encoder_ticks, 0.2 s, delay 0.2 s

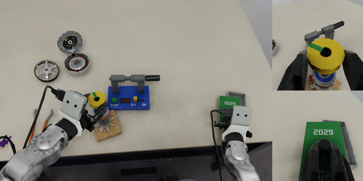R joints 21 -26 -12 -22 30 21 -21, 261 -333 50, 84 -45 -30, -43 -89 12, 16. L joints -49 75 -46 -24 -83 21 3, 334 64 187, 65 -68 -33, -72 -69 0, 43. Camera 60 31 687, 48 -12 -87, -25 -97 0
2285,1752,1914,1800,2386,2288,1809,16,1495,2902,1529,1769,1099,2290,2083,43

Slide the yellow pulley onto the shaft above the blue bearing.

2285,1752,1914,1800,2386,2288,1809,0,1546,2874,1501,1781,1165,2242,2077,0
